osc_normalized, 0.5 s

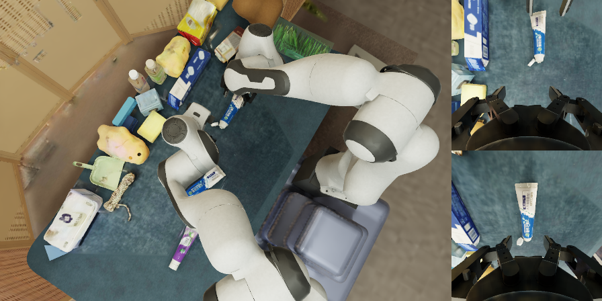R 471 -276 124, 0 37 -93, -100 0 0, 62. L 515 -98 147, 0 -22 -97, -100 1 0, 85. Camera 315 61 1283, 7 -13 -99, -86 -51 0

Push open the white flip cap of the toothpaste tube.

[0.006, 0.000, -0.001, 0.000, 0.000, 0.000, -0.45, 0.000, 0.000, 0.000, 0.000, 0.000, 0.000, -1.00]
